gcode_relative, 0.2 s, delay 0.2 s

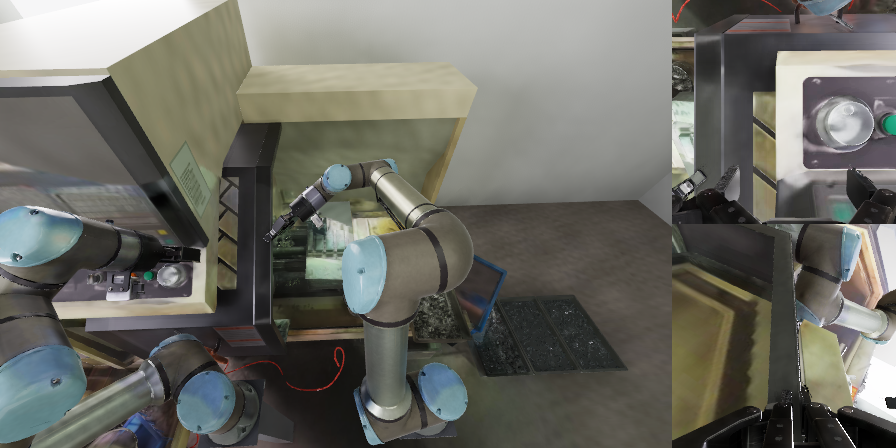R 418 174 637, -54 76 -35, -55 -1 83, 8. L 258 340 762, 49 -2 -87, 2 100 -1, 87. Camera -108 -28 1266, 68 -2 -74, -4 -100 -1

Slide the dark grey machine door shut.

T1 G91 G1 X0.4 Y-12.0 Z0.0 A0.0 B0.0 C0.0 S0.3
T2 G91 G1 X0.0 Y0.0 Z0.0 A0.0 B0.0 C0.0 S87.5
